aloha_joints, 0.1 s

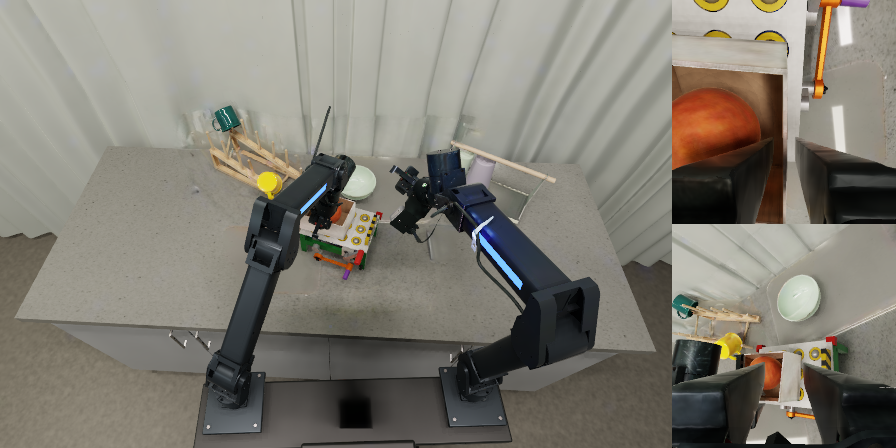R joints 14 83 68 -26 -5 -133, 406 -138 365, 70 27 -67, -26 -77 -58, 30. L joints -27 141 121 -69 -10 -97, 440 67 163, 8 15 -99, -94 35 -2, 16. Camera -164 44 1059, 56 -2 -83, -3 -100 0
[-0.467, 2.467, 2.109, -1.200, -0.170, -1.689, 0.18, 0.248, 1.442, 1.178, -0.454, -0.086, -2.320, 0.35]

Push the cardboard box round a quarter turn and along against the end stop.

[-0.466, 2.467, 2.109, -1.200, -0.169, -1.689, 0.21, 0.248, 1.442, 1.178, -0.454, -0.086, -2.320, 0.35]
